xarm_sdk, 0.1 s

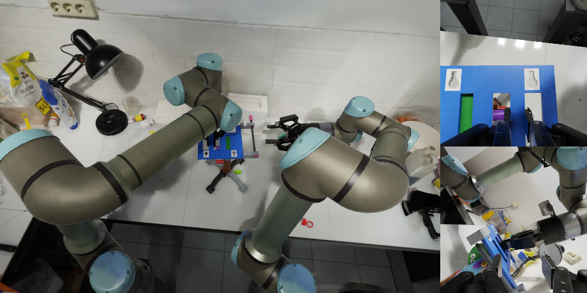R 467 -193 314, -10 99 1, 51 4 86, 53. L 451 13 266, -25 -2 -97, -8 100 0, 19. Camera -96 -38 1053, 56 2 -83, 6 -100 2
right.set_servo_cartesian([466.7, -193.4, 314.0, 89.1, -30.5, -173.8])
right.set_gripper_position(513)
left.set_servo_cartesian([450.9, 13.2, 265.6, -179.9, -14.5, -175.2])
left.set_gripper_position(183)

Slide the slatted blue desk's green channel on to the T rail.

right.set_servo_cartesian([466.6, -193.5, 313.8, 89.1, -30.5, -173.8])
right.set_gripper_position(507)
left.set_servo_cartesian([447.5, 13.1, 265.6, -180.0, -14.5, -175.2])
left.set_gripper_position(3)
